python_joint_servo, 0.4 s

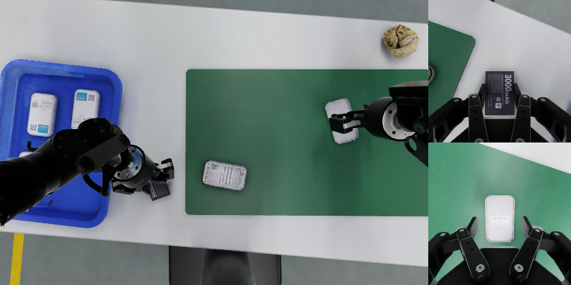R joints 62 -20 -24 47 -69 29 -1, 392 -266 61, 17 6 -98, 32 -95 0, 74. L joints -65 0 54 -50 -14 -33 23, 204 174 14, -39 -16 -91, -38 92 0, 47. Camera 307 31 695, 1 1 -100, 4 -100 -1
right.servo_j([1.086, -0.356, -0.426, 0.819, -1.198, 0.514, -0.009])
right.gripper.move(0.074)
left.servo_j([-1.137, 0.009, 0.936, -0.872, -0.249, -0.571, 0.402])
left.gripper.move(0.047)

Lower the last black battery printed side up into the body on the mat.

left.servo_j([-1.144, 0.013, 0.935, -0.880, -0.249, -0.575, 0.404])
left.gripper.move(0.040)
